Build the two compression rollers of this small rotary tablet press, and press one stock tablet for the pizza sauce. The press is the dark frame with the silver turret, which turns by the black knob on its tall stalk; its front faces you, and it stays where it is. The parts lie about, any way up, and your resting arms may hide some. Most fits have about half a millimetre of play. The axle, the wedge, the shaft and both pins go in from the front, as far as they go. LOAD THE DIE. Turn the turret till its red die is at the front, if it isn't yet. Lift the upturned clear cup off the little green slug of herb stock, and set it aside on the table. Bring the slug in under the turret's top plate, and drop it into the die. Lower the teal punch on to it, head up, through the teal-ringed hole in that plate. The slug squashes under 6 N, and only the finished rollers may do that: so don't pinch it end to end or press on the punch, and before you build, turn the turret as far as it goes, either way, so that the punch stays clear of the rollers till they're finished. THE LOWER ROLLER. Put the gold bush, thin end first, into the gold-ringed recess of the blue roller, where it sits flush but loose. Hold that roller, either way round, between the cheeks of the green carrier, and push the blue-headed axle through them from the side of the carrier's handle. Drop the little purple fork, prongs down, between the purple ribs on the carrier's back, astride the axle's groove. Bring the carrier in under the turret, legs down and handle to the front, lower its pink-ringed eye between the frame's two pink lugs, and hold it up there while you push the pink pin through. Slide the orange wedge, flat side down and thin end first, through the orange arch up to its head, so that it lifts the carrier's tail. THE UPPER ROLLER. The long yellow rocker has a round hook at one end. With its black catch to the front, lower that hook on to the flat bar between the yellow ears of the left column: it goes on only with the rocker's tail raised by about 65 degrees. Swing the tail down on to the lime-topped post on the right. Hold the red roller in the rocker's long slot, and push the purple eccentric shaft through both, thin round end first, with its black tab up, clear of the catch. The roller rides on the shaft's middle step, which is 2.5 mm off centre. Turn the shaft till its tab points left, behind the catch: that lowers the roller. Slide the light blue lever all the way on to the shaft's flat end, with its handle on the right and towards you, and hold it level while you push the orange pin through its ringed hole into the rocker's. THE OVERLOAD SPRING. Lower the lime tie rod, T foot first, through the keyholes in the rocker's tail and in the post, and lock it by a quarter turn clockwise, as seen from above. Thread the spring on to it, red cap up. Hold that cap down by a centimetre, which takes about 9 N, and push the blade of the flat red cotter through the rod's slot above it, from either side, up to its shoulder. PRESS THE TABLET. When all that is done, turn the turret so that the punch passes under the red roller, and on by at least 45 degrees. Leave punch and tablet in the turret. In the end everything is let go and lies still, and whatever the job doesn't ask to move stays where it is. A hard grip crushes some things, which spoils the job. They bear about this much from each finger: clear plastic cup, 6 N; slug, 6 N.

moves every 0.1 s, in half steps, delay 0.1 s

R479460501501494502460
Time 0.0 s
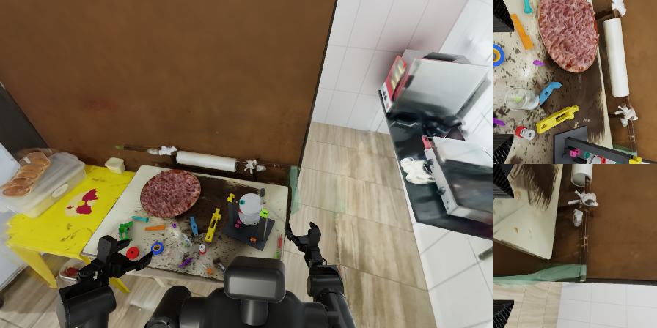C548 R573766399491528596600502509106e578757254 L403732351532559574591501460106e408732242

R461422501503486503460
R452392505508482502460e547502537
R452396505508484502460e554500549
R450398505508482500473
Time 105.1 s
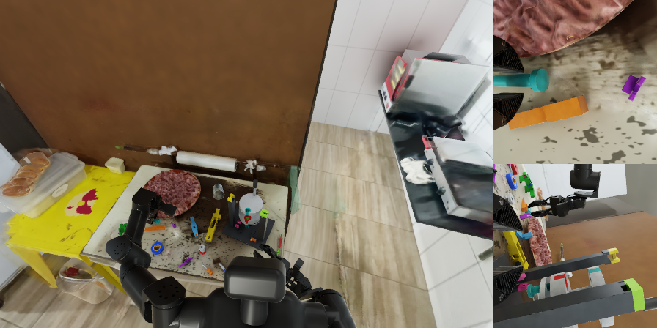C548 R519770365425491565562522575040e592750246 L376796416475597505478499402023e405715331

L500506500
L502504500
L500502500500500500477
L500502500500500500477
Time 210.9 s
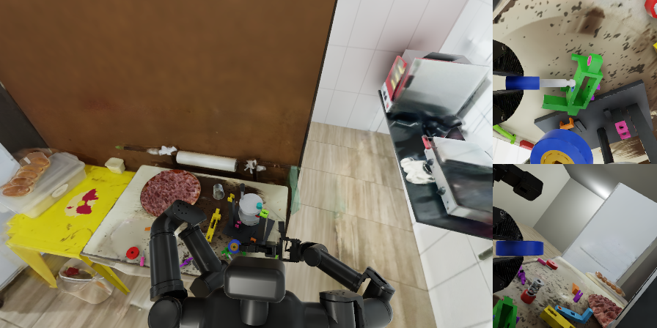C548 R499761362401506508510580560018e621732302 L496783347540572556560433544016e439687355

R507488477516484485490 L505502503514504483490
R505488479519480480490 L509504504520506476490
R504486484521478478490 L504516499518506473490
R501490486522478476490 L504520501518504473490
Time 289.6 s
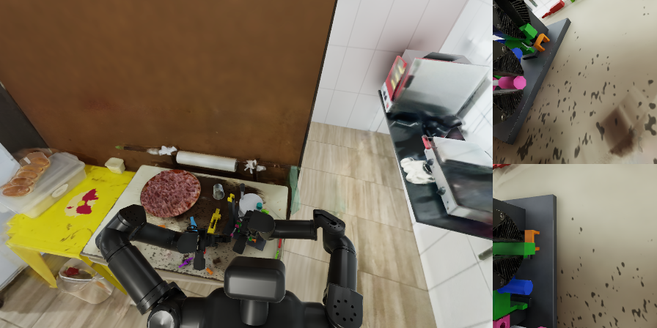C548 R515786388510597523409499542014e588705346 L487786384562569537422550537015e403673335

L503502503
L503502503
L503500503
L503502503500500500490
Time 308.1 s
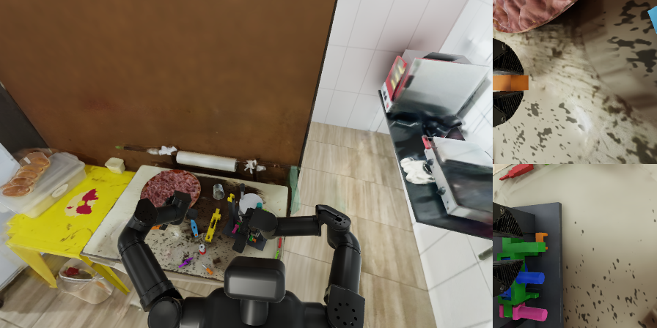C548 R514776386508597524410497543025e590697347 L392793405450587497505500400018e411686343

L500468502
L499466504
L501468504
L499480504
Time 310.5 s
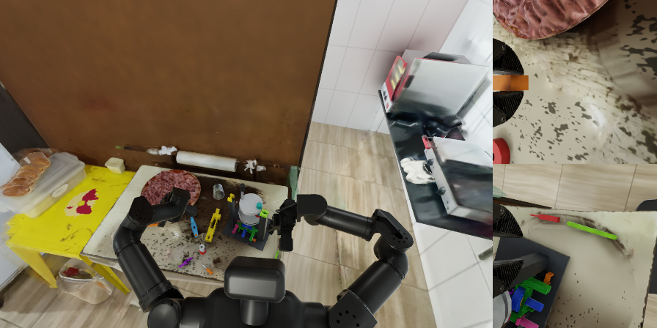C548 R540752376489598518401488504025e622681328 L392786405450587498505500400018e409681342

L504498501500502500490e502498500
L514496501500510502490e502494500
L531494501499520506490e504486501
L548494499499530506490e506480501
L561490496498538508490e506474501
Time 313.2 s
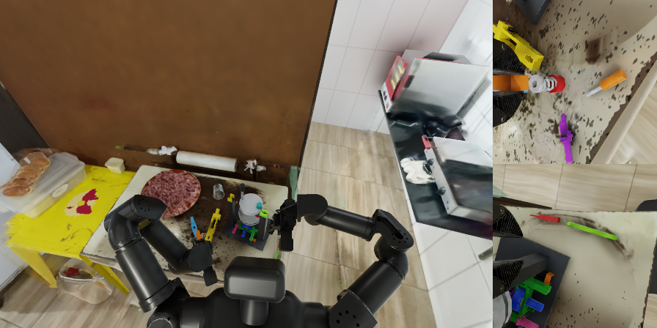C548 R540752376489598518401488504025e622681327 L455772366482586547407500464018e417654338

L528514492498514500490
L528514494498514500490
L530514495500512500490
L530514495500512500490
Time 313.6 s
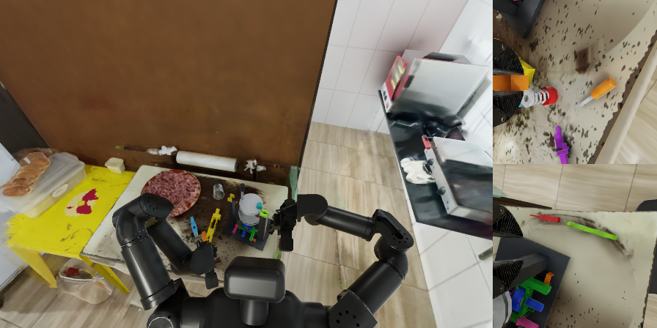C548 R540752376489598518401488504025e622681327 L461774365486586548404500473018e421655342

L528514494498514500490e507516512
L528514496498514500490e504516509
L526514496500510500490
L528514494500512500490
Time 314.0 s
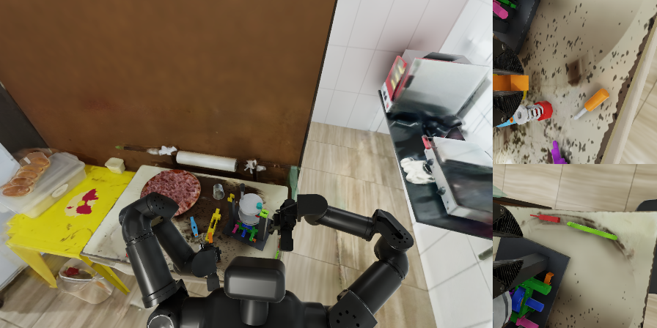C548 R540752376489598518401488504025e622681327 L467777365491586549402500482018e424658344

L528514494498512500490
L517510498498508500490
L519510498500508500490
L524512495500512500490
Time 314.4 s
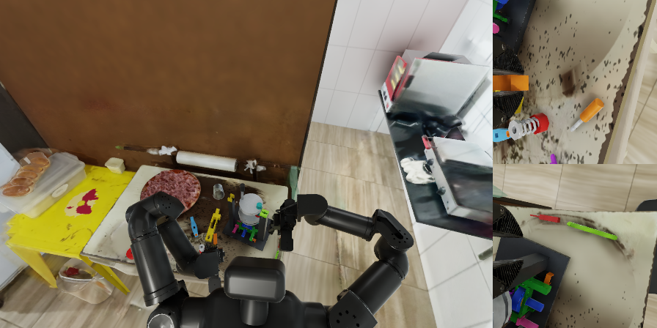C548 R540752376489598518401488504025e622681327 L471779364494587550401500489018e428659347

L528514494500512500490e510516510
L528514496500512500490e506518510
L528516494498512500490
L528514494498512500490
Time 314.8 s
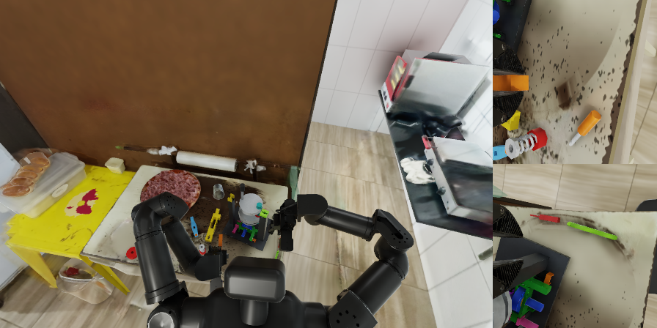C548 R540752376489598518401488504025e622681327 L476781364499586550400500497018e431662349

L519508496500508500490
L519510496500508500490
L523512497500512500490e499516506
L528514496498514500490e497518505
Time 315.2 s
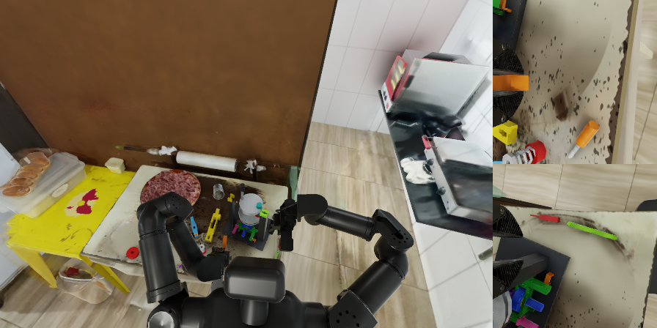C548 R540752376489598518401488504025e622681327 L481782363502586551400500505018e434663350

L526514496498510500490
L530512497500512498490
L530514495500514500490
L515510495498508500490e493518503
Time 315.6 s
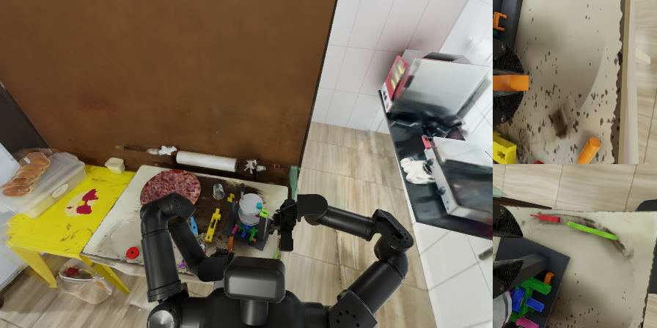C548 R540752376489598518401488504025e622681327 L487785363507586550401500514018e435666351

L517510496498508500490e487520501
L521512497500508500490
L530514495500512500490
L528514494500512500490
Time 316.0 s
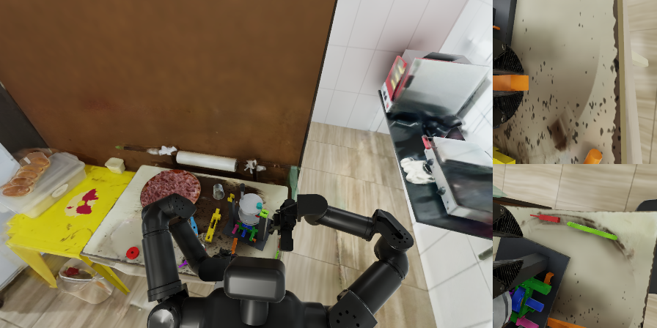C548 R540752376489598518401488504025e622681327 L491786362510586549402500520018e435668352

L528512496500512500490e497518503
L524512495498510500490e489520502
L519510496498508500490
L519508498500508500490
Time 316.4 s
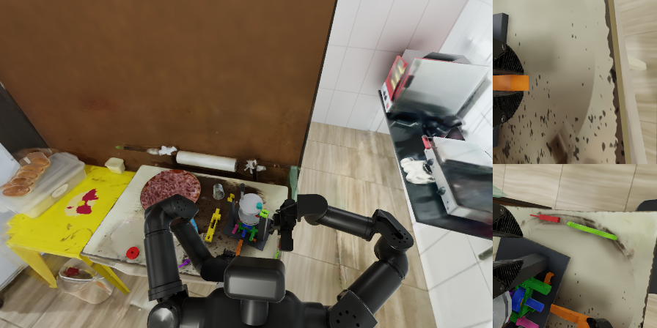C548 R540752376489598518401488504025e622681327 L495789361514586548404500528018e437671353

L517508496500508500490
L515508495498506500490e489518502
L515508495498506500490e484520500
L515508499500504498490
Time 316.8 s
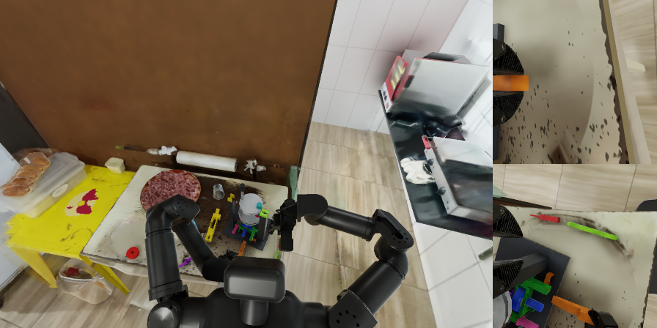C548 R540752376489598518401488504025e622681327 L499790361516587547406499533018e437672353

L513506497500506498490
L509506498
L507506497500504502490
L509506498e488516499
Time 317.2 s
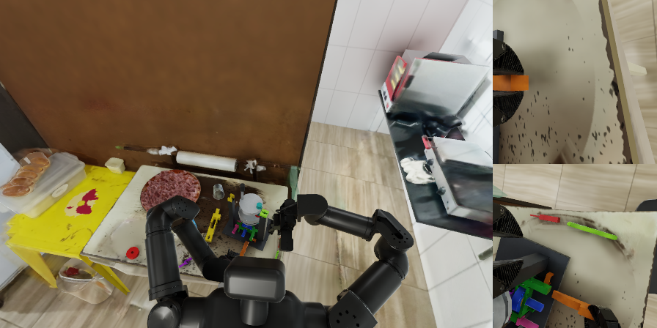C548 R540752376489598518401488504025e622681327 L501791361518586547407500536018e437674353

L509506496498504500490e482518498
L509504498
L507504497
L507504497500502500490
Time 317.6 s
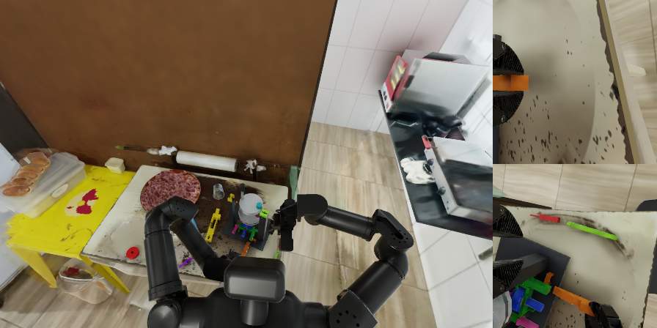C548 R540752376489598518401488504025e622681327 L502791360519586547407500538018e435676353

L505504497
L506504499500504500490e488512499
L507504497e486514499
L504504499
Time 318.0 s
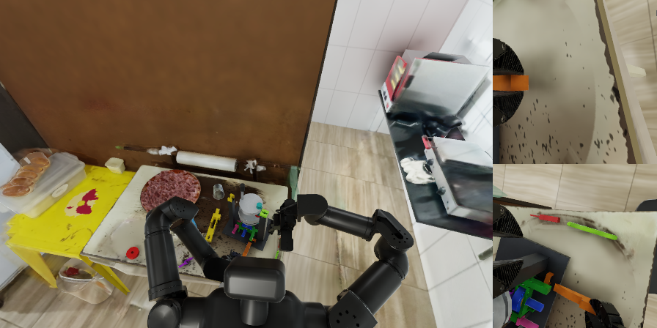C548 R540752376489598518401488504025e622680327 L503792360520586546408500540018e435677353

L507504497498502500490
L506504499
L506504499500504500490
L507504497
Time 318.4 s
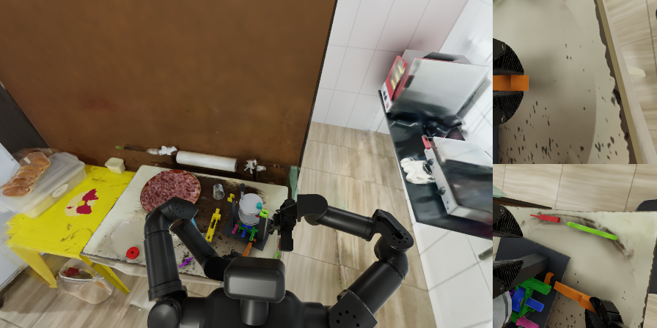C548 R540752376489598518401488504025e622680327 L504792360520586546409500541018e435678353

L503504497e492510498
L500504498e490510498
hold
hold
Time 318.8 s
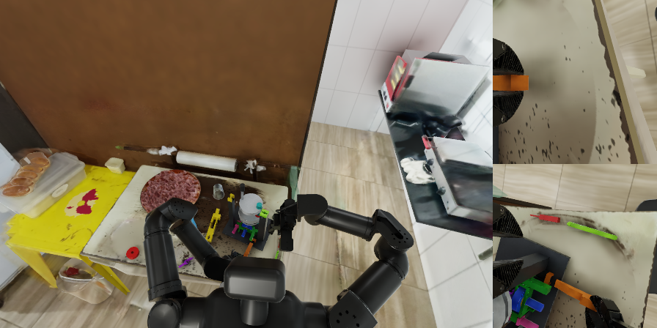C548 R540752376489598518401488504025e622680327 L505792360521586546409500542018e434679353

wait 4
L502500500
L501502502
L503502505
L503504505
L503502505
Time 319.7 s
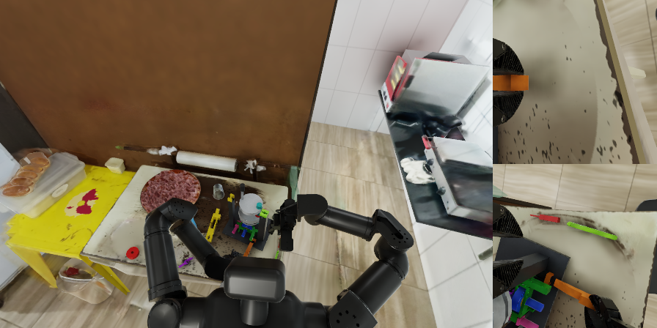C548 R540752376489598518401488504025e622680327 L505793361521586546409500542018e434679353

L501504502e490508498
L503502505e490508498
L501502504
L503500505
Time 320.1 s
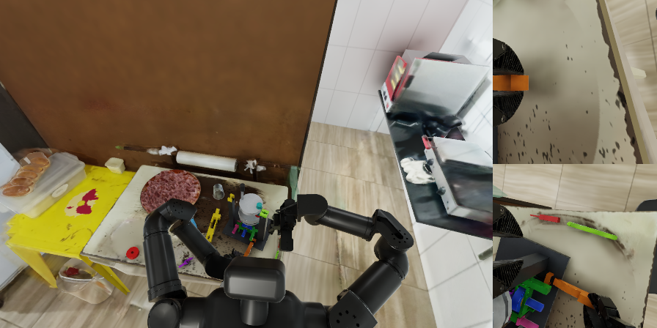C548 R540752376489598518401488504025e622680327 L506793362521587546409500542018e433680353

L503502505
L503500505
hold
hold
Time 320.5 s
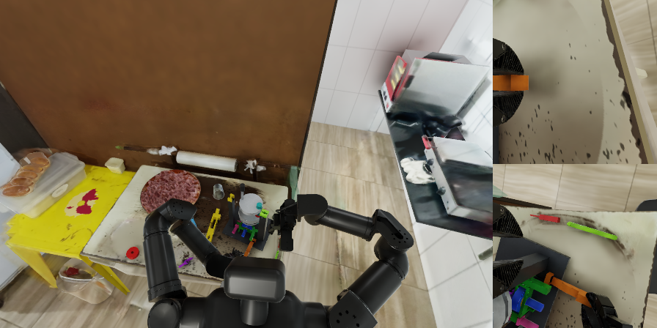C548 R540752376489598518401488504025e622680327 L506794362521587546409500542018e434681353

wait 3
L501498502
L503498505
L504500509
L504500509
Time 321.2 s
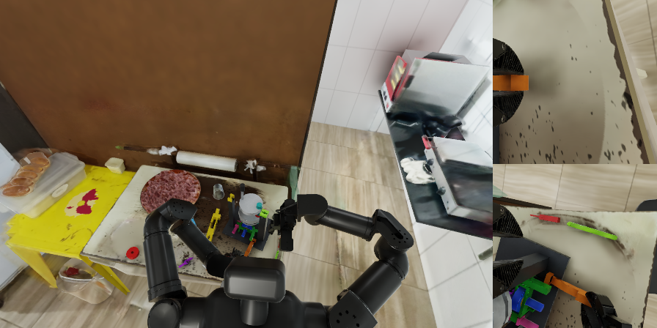C548 R540752376489598518401488504025e622680327 L506794363521587545409500542018e434680353

L503500507
L503498507
L503498507
L503498507e490504498
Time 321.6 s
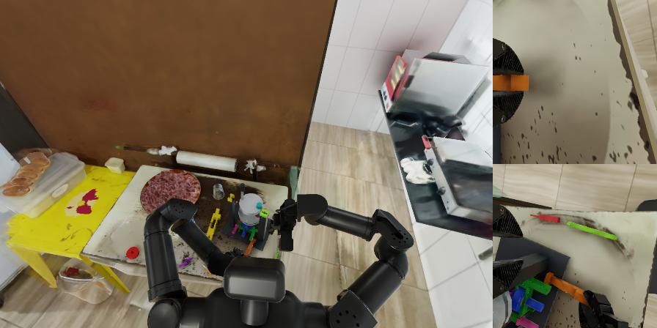C548 R540752376489598518401488504025e622680327 L507794364521587545409500542018e434680354

L503500507e490506498
L501502504
L501500504
L501500504
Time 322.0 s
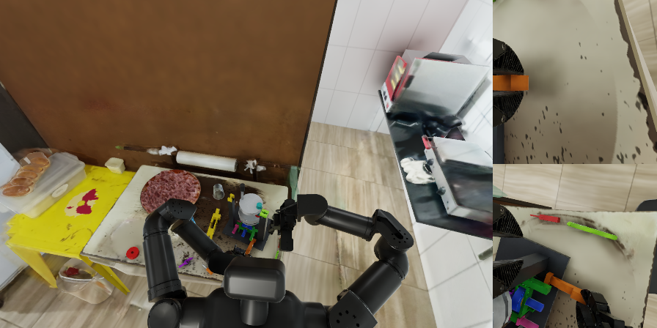C548 R540752376489598518401488504025e622680327 L508793365521586546409500542018e433681353

L503500507
L503500507
L501500504
hold
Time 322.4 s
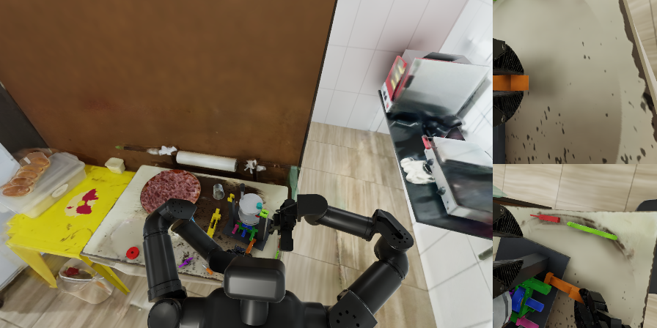C548 R540752376489598518401488504025e622680327 L508793366521587546409500542018e434681353

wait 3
L506500512
L509500523
L511498525
L509498523
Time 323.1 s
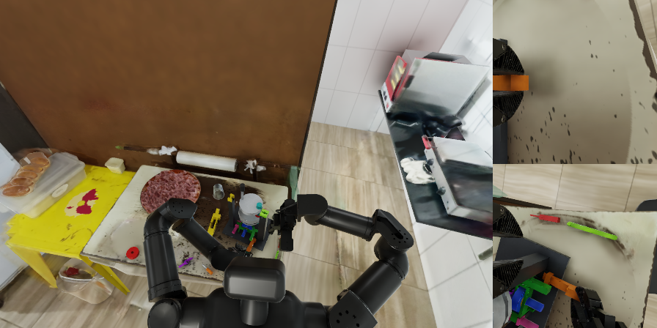C548 R540752376489598518401488504025e622680327 L509794369521587545409500542018e434680354

L508498520
L508496520
L506498518
L506498518
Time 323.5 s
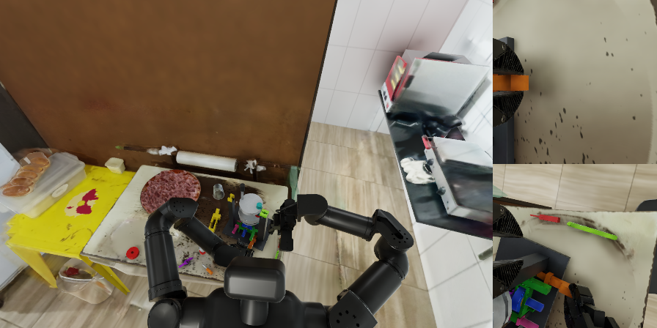C548 R540752376489598518401488504025e622680327 L511794372521587545409500542018e435680354

L506498518e494506499
L507496516e492506498
L507498516
L505498513
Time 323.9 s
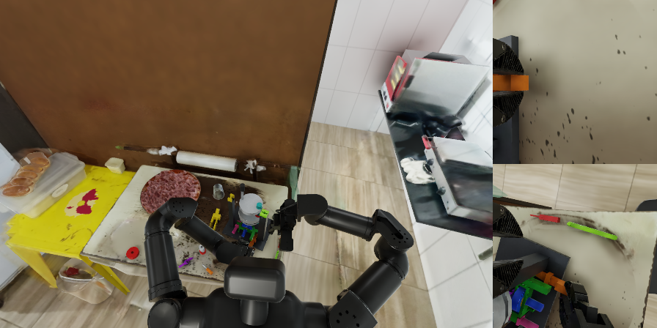C548 R540752376489598518401488504025e622680327 L512794375521587545409500543018e435680354

L505498513
L504498511
L504496511
L504496511
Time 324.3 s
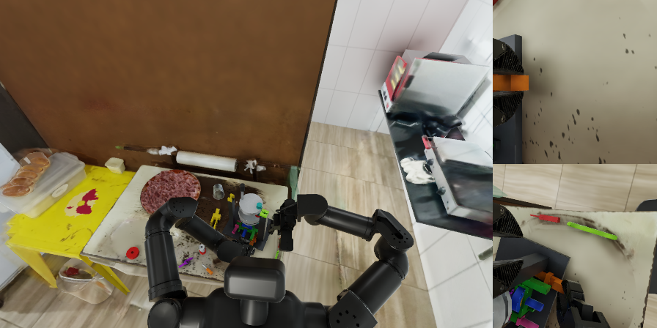C548 R540752376489598518401488504025e622680327 L513794376521587545409500542018e436680354

L503498513
L503496513
L504496511e492508498
L504496511e490508498
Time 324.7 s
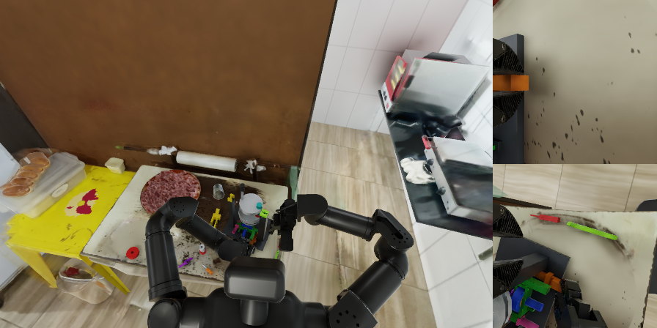C548 R540752376489598518401488504025e622680327 L513794377521587545409500542018e436680354

L505496513
L505496513
L505496513
L503496513
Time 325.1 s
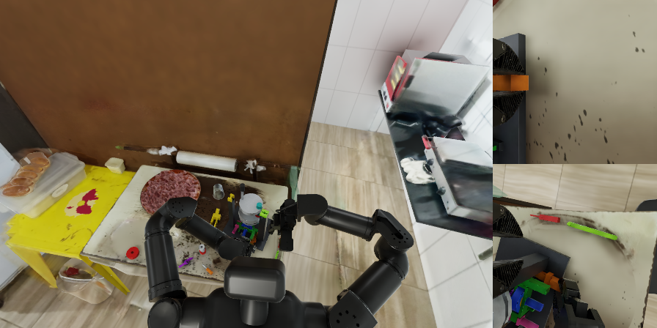C548 R540752376489598518401488504025e622680327 L513794378521587545409500543018e435681354

L503496513
L503496513
L505496513
L504496511
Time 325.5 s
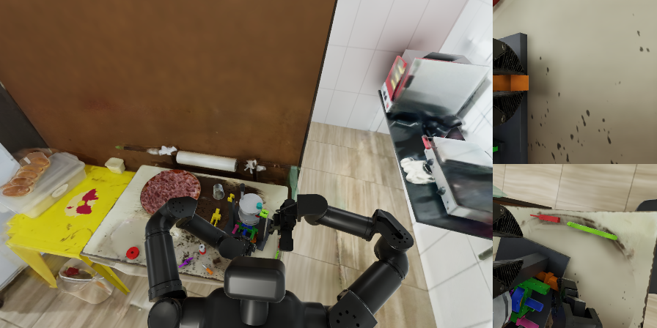C548 R540752376489598518401488504025e622680327 L514794379521587544409500543018e436681354

L504496511
L504496511
L504496511
L504496511
L504496511
L504496511
L504496511
L504496511
L504496511
L504496511
L504496511
L504496511
L503496507
L501498502
L501498502503500497514
L501498502500500498512
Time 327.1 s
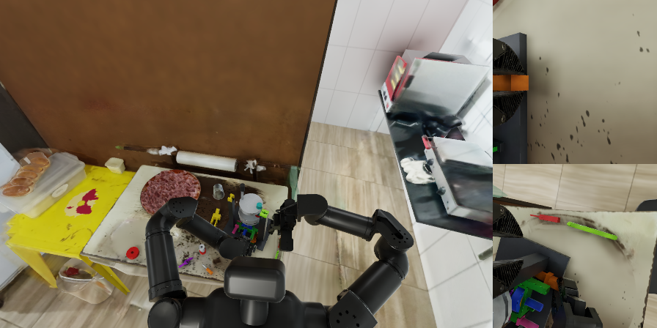C548 R540752376489598518401488504025e622680327 L514794379521587545409500543019e436682354

L501500502500500498510
hold
hold
hold
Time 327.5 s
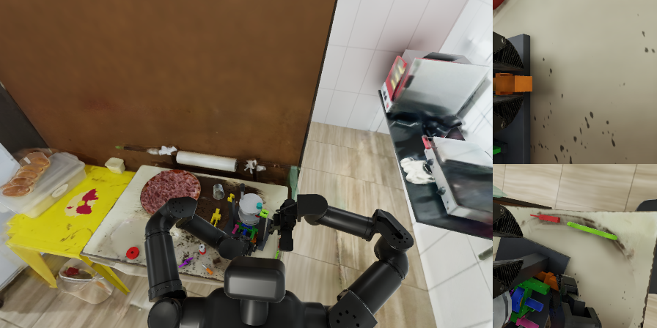C548 R540752376489598518401488504025e622680327 L514793379522586546410500543029e435682354

hold
L496490493
L493480486
L495472487
L497480493
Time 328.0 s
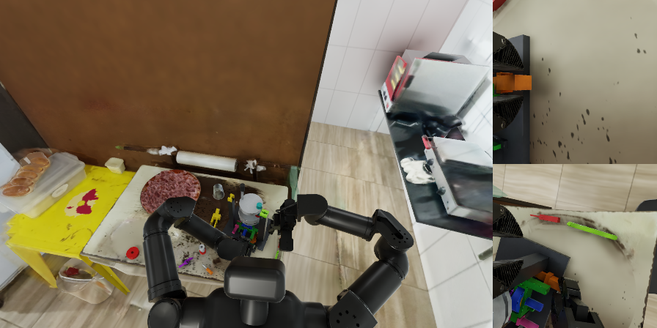C548 R540752376489598518401488504025e622680327 L513791377522586545410501543029e434680353

L497480495500498500540
L491476494500498500540
L492472492500500498530
L490472491500498498512
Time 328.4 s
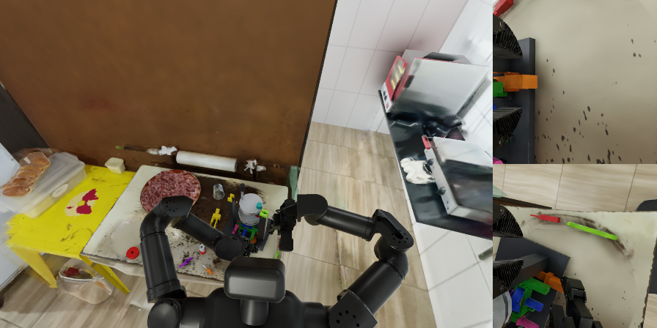C548 R540752376489598518401488504025e622680327 L512787376522586545409501542061e432678353

L490476491
L497484495
L500492500
hold
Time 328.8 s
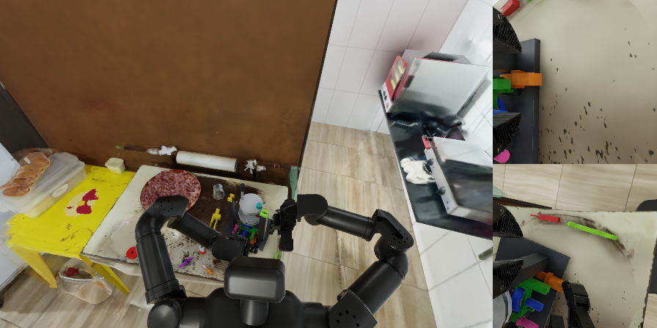C548 R540752376489598518401488504025e622680327 L510784375522586545409502541068e428676351

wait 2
L490496510499498498500e485496494
L458492531499492494500e453492481
L419486559499484487500e417488460
L389482573498478483500e393486438
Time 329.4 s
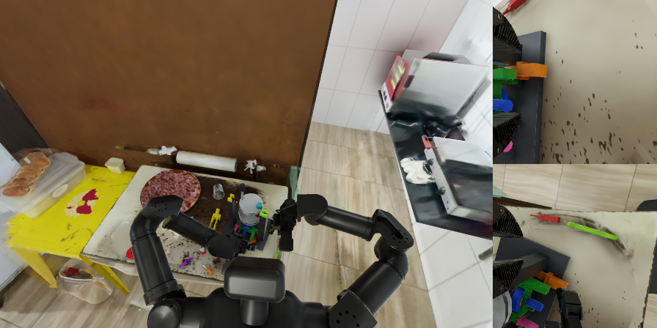C548 R540752376489598518401488504025e622680327 L505782378524586545408506538068e422675348

L372476573499474479500e383492420
L376474558497474477500e390500409
L391478538496476474500e404510408
L416482526497480477500e428514422
